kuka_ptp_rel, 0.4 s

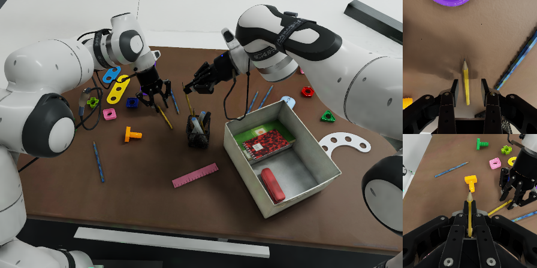R joints 13 15 15 -103 61 119 -93, 515 61 222, -20 82 -54, 97 10 -20, 6. L joints -19 34 3 -88 -24 103 -38, 585 186 22, -36 -29 -89, 57 -82 4, 37. Camera -8 -38 847, 51 6 -86, 9 -100 -2

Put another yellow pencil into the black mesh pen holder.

R: PTP_REL {A1 -0.01, A2 -0.08, A3 0.01, A4 -0.14, A5 0.05, A6 0.03, A7 -0.06}
R: GRIP(0.0)
L: PTP_REL {A1 0.15, A2 0.22, A3 -0.22, A4 0.42, A5 0.27, A6 -0.37, A7 0.19}
L: GRIP(37.5)
